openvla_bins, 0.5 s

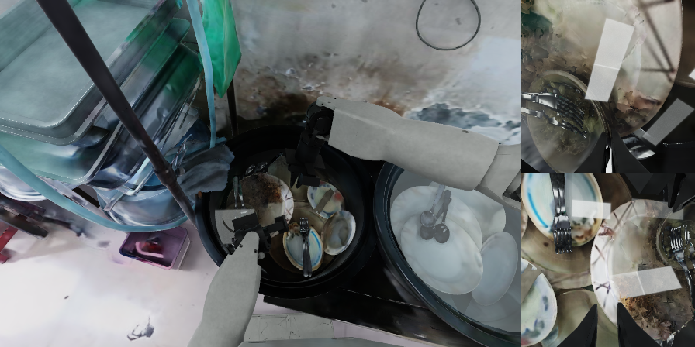R 98 29 730, -21 78 60, -98 -17 -12, 16. L -36 171 754, -9 12 99, 31 95 -9, 4. Base. Head -3 60. Camera 1511, 0 -49 -87

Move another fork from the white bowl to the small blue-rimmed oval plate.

86 125 139 127 116 120 44 128 128 128 128 128 128 7 128 128 128 128 128
